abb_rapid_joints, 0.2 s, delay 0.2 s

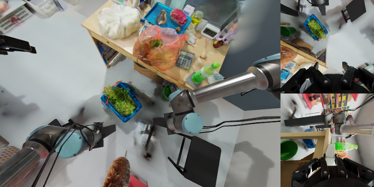R joints 7 -38 65 -40 -73 -86, 264 -747 19, 19 96 -20, 4 20 98, 34. L joints 72 -127 111 -102 -81 -14, 370 378 346, 48 0 -88, 2 100 1, 88. Camera 70 1 650, 26 -10 -96, -15 -99 6
T_ROB_R: MoveAbsJ [6.7,-38.0,65.1,-39.6,-72.8,-86.0], vmax, fine, tool0;
T_ROB_R: g_MoveTo 33.8;
T_ROB_L: MoveAbsJ [71.9,-126.8,111.2,-101.8,-81.4,-14.5], vmax, fine, tool0;
T_ROB_L: g_MoveTo 87.6;

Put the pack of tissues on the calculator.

T_ROB_R: MoveAbsJ [7.1,-39.9,63.1,-35.6,-72.4,-85.9], vmax, fine, tool0;
T_ROB_R: g_MoveTo 0.2;
